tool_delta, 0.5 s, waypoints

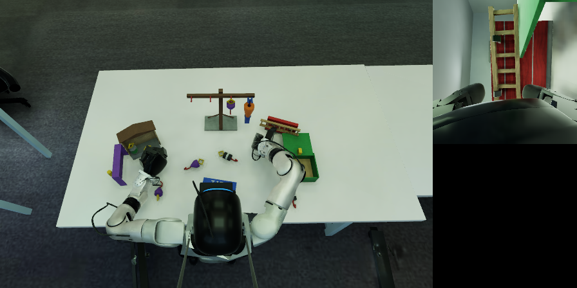R 221 924 556, 55 0 84, -1 100 1, 44, tips -30 60 130, -31 111 124, -56 44 53. L -289 925 469, -51 43 74, 82 -2 57, 27, tips 23 66 122, 29 104 124, 53 41 49. Camera 995, -2 88 48, 100 2 0

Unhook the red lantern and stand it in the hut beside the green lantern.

R500500500500500500505t500501500i500500500 L497498500501500501486t500500500i500501500
